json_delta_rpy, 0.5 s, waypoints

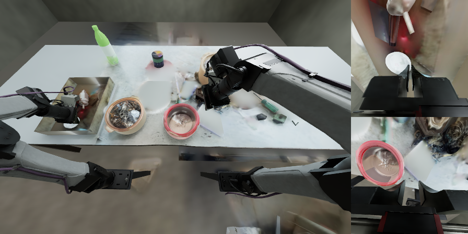R 313 -164 157, 35 9 -93, 26 -97 0, 40. L 285 584 23, 35 17 -92, -3 -98 -19, 5. Camera 47 -3 563, 46 1 -89, 2 -100 0

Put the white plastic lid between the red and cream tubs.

{"right": {"position": {"x": 0.1, "y": 0.6, "z": -0.2}, "rotation": {"roll": -0.4, "pitch": 0.0, "yaw": 0.2}, "grip": 0.45}, "left": {"position": {"x": 1.0, "y": -21.9, "z": 108.0}, "rotation": {"roll": 0.0, "pitch": -0.9, "yaw": -15.5}, "grip": 0.00}}
